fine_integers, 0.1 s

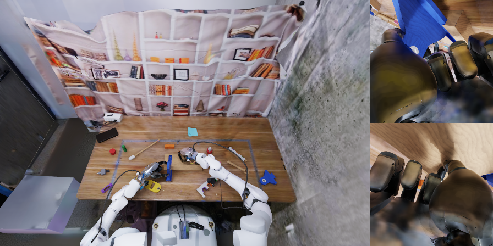R 582 32 37, -13 56 -82, -97 -26 -3, 0, tips 48 -163 230, 47 -168 229, 36 -146 143, 59 -145 137, 72 -151 119. L 476 120 80, -3 -86 -50, 100 -3 -1, 46, tips -47 146 226, -48 207 224, -21 159 126, 2 160 127, 18 171 111. Camera -65 37 1289, 62 -3 -78, -2 -100 2
58210,3175,3665,-21241,16220,6515,0,4774,-16265,22967,4701,-16777,22878,3594,-14588,14276,5936,-14541,13746,7180,-15110,11863,47608,11967,7950,16103,15715,-9324,4626,-4674,14630,22595,-4789,20745,22435,-2075,15950,12645,178,15996,12664,1809,17139,11107

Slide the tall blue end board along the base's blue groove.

57729,2801,2741,-21277,16442,6636,0,4776,-16260,22968,4702,-16769,22873,3592,-14590,14273,5936,-14541,13746,7180,-15110,11863,48305,11907,7949,16068,15721,-9322,0,-4688,14573,22598,-4759,20671,22432,-2075,15950,12644,178,15996,12665,1809,17139,11107
